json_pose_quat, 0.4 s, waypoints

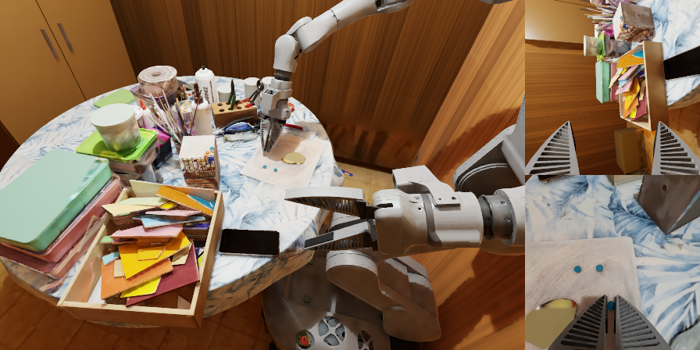R 520 -228 37, 11 40 -91, 97 -26 1, 11. L 367 255 289, 94 0 -33, -33 2 -94, 119. Camera 373 533 668, 15 -69 -70, -98 -21 0
{"right": {"position": [0.520, -0.228, 0.037], "rotation": [0.128, -0.774, -0.596, -0.171], "gripper": 0.011}, "left": {"position": [0.367, 0.255, 0.289], "rotation": [0.411, -0.571, 0.582, -0.407], "gripper": 0.119}}

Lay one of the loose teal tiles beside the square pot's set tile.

{"right": {"position": [0.523, -0.227, 0.042], "rotation": [0.129, -0.775, -0.594, -0.175], "gripper": 0.006}}
